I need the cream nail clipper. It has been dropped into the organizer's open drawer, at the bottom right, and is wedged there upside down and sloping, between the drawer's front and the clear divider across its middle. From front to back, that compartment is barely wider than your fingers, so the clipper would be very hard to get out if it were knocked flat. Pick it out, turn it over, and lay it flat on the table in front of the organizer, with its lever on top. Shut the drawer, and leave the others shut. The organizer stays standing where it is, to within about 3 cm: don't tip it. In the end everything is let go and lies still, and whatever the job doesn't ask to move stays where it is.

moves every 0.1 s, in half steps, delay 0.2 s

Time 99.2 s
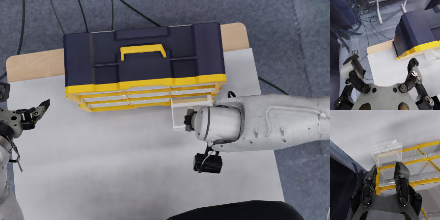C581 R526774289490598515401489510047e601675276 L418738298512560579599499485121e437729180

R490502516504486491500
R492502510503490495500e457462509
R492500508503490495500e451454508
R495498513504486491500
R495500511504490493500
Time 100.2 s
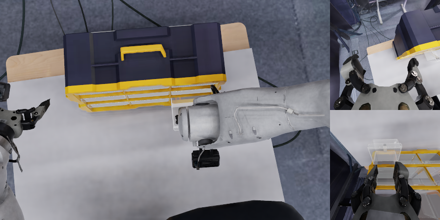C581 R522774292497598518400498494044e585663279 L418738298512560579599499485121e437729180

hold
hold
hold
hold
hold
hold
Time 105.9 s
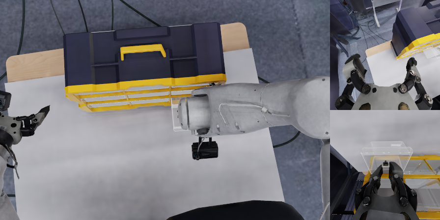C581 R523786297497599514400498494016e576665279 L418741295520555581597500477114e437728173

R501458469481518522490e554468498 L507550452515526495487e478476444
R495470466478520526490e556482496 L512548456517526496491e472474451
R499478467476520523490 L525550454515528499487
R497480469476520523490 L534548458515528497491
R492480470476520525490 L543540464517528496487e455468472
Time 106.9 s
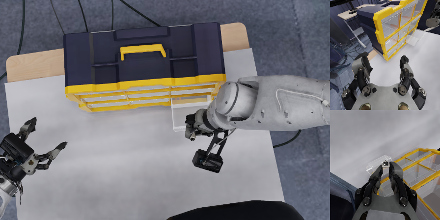C581 R520774280455588482414463534016e601662276 L436758277563523574574512434077e425718161

R487490485483514519490 L558524480512522501492
R492494488484512515490 L556526480509520498494
R492494490484512515490 L554520486511518498491
R486490491483516519490e529530488 L562520487513518499493e480496526
R490494492484516515490e528530486 L564518488511518498495e482498527
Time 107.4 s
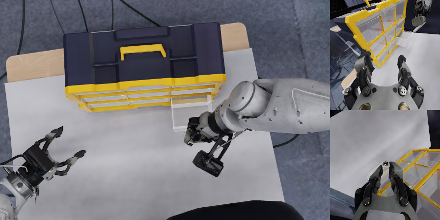C581 R518772277443579477422457546016e607667274 L448763274573516567564519425066e419715164

R488496491484514515490 L564518488511520498492
R485492495483514519490 L570516491513520499492
R489494493484514517490 L567514493511516498495
R489496495484514515490 L569512493511516496493
R485496495484514517490 L571512493511518496494
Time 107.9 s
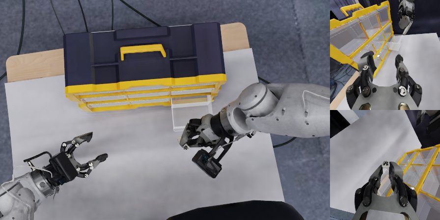C581 R515771274429565474436454562016e612673271 L464767271583509555552526419055e419717170

R484496497484514517490 L569512495511516498495
R486496497484514517490 L568510497511514498493
R484496497484514517490 L568510497511514498494
R488498497487512513490 L562508497509514498500
R492498500492508508490 L541504501505508497500
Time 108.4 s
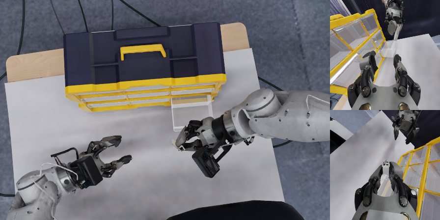C581 R511769272417550475451456575016e614679269 L481770269590503544540534415044e423722176

R491496502492510510490 L533502501504506499500
R487496501489510512490 L531504499504506499500
R490500500490508510490 L531502499504506499500
R491498502492508508490 L525504499504506499500
R491498502492506506490 L520502500
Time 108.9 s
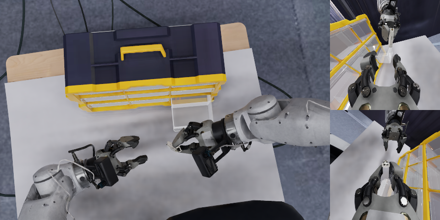C581 R509769271411539477461458582016e615684268 L490771269592500538535537414043e426724180

R494498501495504505490 L516502500
R493498503497504505490 L515502499502504500495
R491496502495504505490 L515502499502504500495
R493498503495504505490 L514500501502502498500
R493498503495504505490e504516493 L515502499502502498500
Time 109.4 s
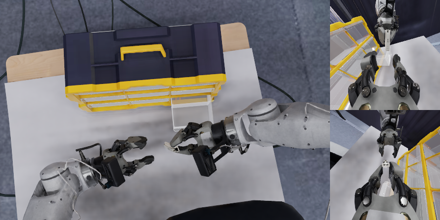C581 R507768271408534479466461586016e615687267 L494771269594499535533539414039e428725182

R496500501497504503490e504514493 L508500500
L504500501
hold
hold
hold
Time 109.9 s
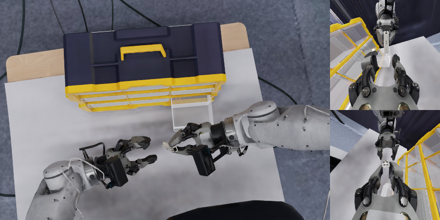C581 R506768271407531480469462587016e615689266 L496772269594498535532539414039e429726183

L516500502
L528502504
L530502505
L520500504
L516500503500500500494
L515500505500500500494
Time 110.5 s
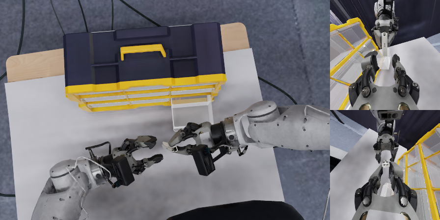C581 R506768271407531481469462587016e615689266 L501772269594498534532539414038e431727184

L515498505
L513498505
L513500505
L515500505
L509500504
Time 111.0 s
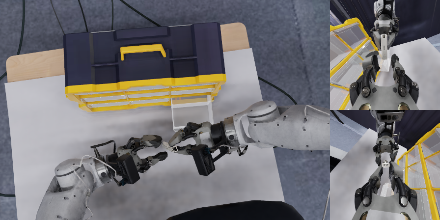C581 R506768271407531481469462587016e615689266 L504772270594498534533539414033e432728184

hold
hold
hold
hold
L500500500500500502467
L500500500500500502467
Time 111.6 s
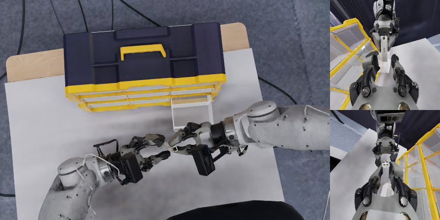C581 R506768271407531481469462587016e615689266 L505772271594498534532539414033e433728185

L500500500500500500479
L498502498500500500485
L498502498500500500485
L500502500500500500485
hold
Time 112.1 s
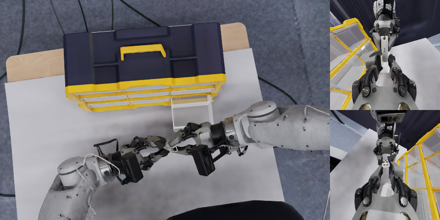C581 R506768271407531481469462587016e615689266 L505772271594498534532539414016e433728185

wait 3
R500500502500500500515
R500500502500500500515
R500500500500500500512
L500496500
L500496500
hold
hold
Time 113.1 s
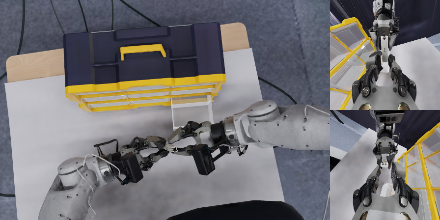C581 R506768271407531481469462587029e615688266 L505772271594498534532539414016e433728185

R510496500 L487500495
R521492505 L473500492
R539498509502504498500 L459508491492496510490
R551504511505506497500 L453514491485494519490
R548524507507514495500 L453518490480492524490
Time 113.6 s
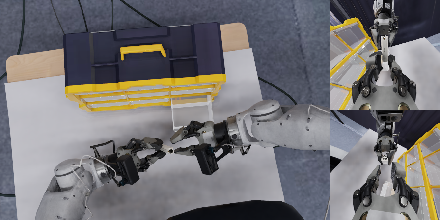C581 R510767272407531482470461587029e618688265 L500773270594502535532538413016e430727182

R538538504512520494500 L457522492477492528490
R532554493512522492494 L461522493477492530490
R528558492512524492494 L462522498477492528490
R522560493512524492492 L464526498477490528490
R520562492512524492495e508540473 L466528498479490530490
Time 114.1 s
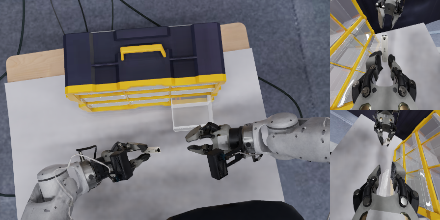C581 R519776274407536502483452586025e623690260 L490780268587533538530527408016e425723175

R516560493514524493494e504542474 L469530499477492528490e484490497
R517560498514524493500 L473530502478492526490e480490506
R513556499512522490494 L469538499477494530490
R508554502512524490495 L475536501477492528490
R503550505514524493493 L478534507479490528490e508508518
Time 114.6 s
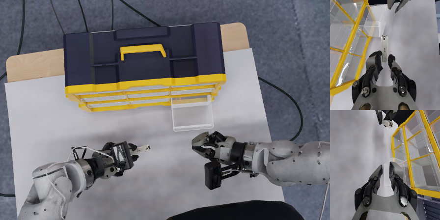C581 R524790275413541527498441581016e623699255 L481790267571562533532514406016e424722173

R503548503514522493500 L479536510479490528490e502506529
R502544509514522493500 L480542506477494530490
R502540511514524493500e477548474 L484546507477492528490
R499532514514524493500e480546471 L490546508480492524490e514514546
R501526515512522494500 L492544506481494522490e499506549
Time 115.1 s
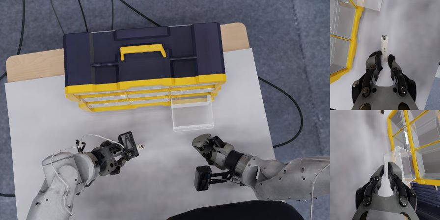C581 R525800278424540551510430571010e617708253 L474801267548585523537504407016e427724178

R498516510507514495500 L490530506488498516490
R498512510507510497495 L498524508494498507490
R499508512507510497495e498524473 L501526504
R500508510505510497500e504524466 L500526502497500503490e478490526
R505508507503510497500 L500520502e472486526
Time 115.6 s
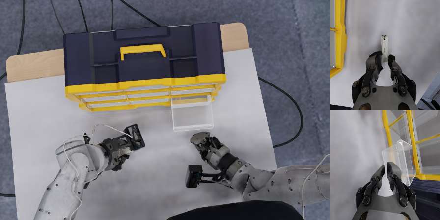C581 R524804282432538563516424562002e613715249 L473810268538591515540499409016e428726186

R505508505503508497500 L495516503
R499502504 L500508502
R498502502502502500496e506514475 L500508502
R501502504502504498500e509516469 L501510504e486492515
R507506506500506498500 L502512502e484490517
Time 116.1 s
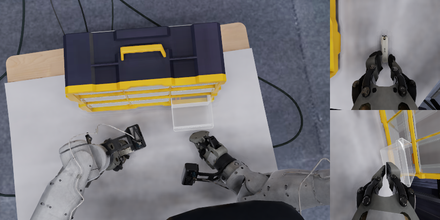C581 R524804283436537568518421559000e613719244 L473814268537592515541498409016e425724190

R505506505502506498500 L497512503
R503504503 L500508502
Re503506488
Re505504489 L502498502
R504504501 L502498502
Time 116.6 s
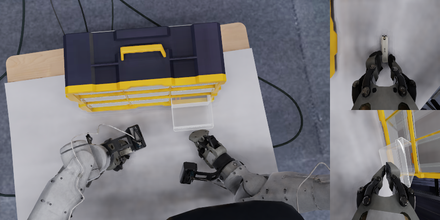C581 R524804284439536570519420557000e613720241 L473816268536592514540498409016e424724191

R502504500 L502500502
hold
hold
hold
hold
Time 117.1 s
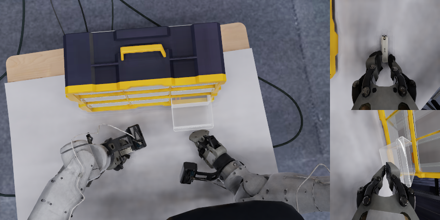C581 R525805284439536571519421558000e613721240 L473816268537592515540499408016e424724192

hold
R500500508 L500500500500498502515
R498500518 L500500500500498500515
R497498542 L502490500500500500513
R494496562e496502499 L498482498
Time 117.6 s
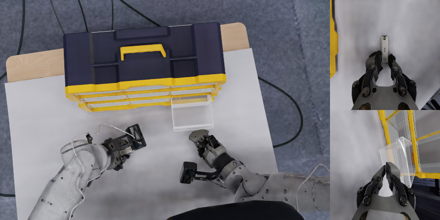C581 R525805285439537570519421558000e613721240 L473816269536592515541499409027e424723191

R494494574e494504501 L496458499500500500506e472484496
R498496575 L493440496500500500506e462478494
R496498563 L484430498502500502523
R496496552 L484434497502500502520
R498496538 L483446494502500502512
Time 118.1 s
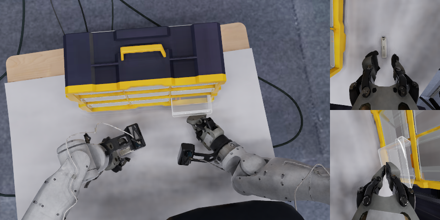C581 R523805300439537570519421558000e611721242 L472805268537592515541498409042e419721190

R497496530 L487458495
R500496520 L488474497
R498496516 L490478498500500500515e477482503
R499496512 L489480495500500500515e477480503
R499496512 L488480497500500502510
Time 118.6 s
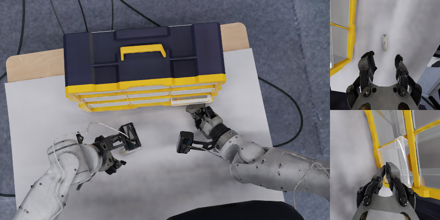C581 R522805306439537570519421558000e609721244 L469794267537592515541499409062e414717188

R499498512 L494484499
R500498510 L494484501
R500496510 L492486500
R500496510 L492486500
R500496510 L492488498
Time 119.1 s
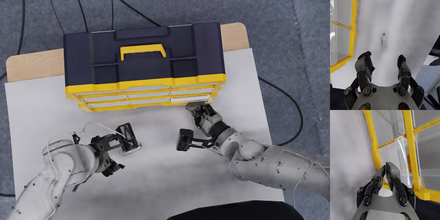C581 R522805307439537570519421558000e608721244 L469791266537592515541498409068e411714188

R500498508 L492492498e485486503
R501498506 L494496499e487488503
R501498504
R501498504
R501498504
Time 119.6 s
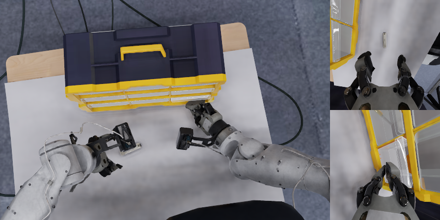C581 R522805308439537570519421558000e608721244 L467789266536592515541499409068e409712188

R501498504
R501498504
R501498504
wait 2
R500498490
R501498478
R504492454498498500514
R506488436496498499510
R505458442498498500537
R500432453498498500529
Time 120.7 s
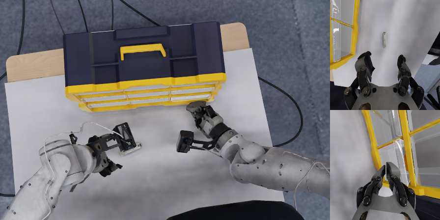C581 R523801302440536571519420557014e613719243 L467789266536592515541499409068e409712188

R500434471500498502535
R499452479500498502519e531482490
R501480486498498500510e517494489
R500496490
R502504492
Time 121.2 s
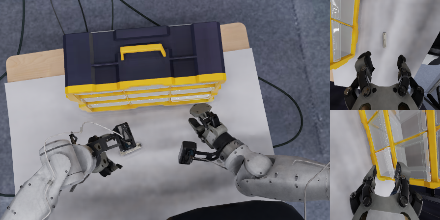C581 R523789297439536571519420557053e620715242 L467789266536592515541499409068e409712188

R500504490
R500504490
R500504492
R501504494
R501502496
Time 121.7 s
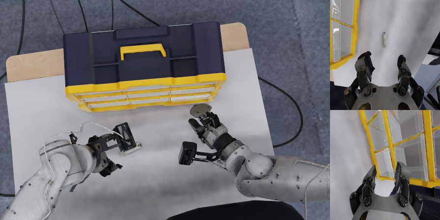C581 R523789297439536570519421558052e620714242 L467789266536592515541499409068e409712188

R499502496
hold
hold
hold
hold
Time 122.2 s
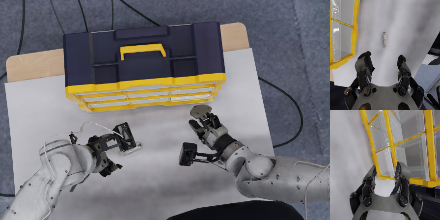C581 R524790296439537570519421558052e621715242 L467789266536592515541499409068e409712188

hold
hold
hold
hold
hold
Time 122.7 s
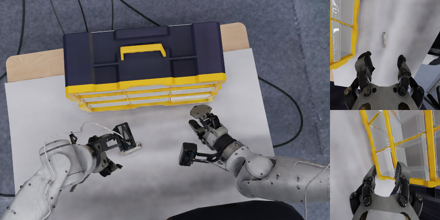C581 R524790296439537570519421558053e621715242 L467789266536592515541499409068e409712188

hold
hold
hold
hold
hold
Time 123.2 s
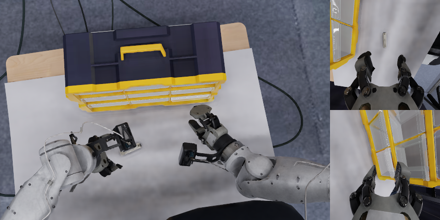C581 R523790296439537570519421558053e620715242 L467789266536592515541499409068e409712188

done
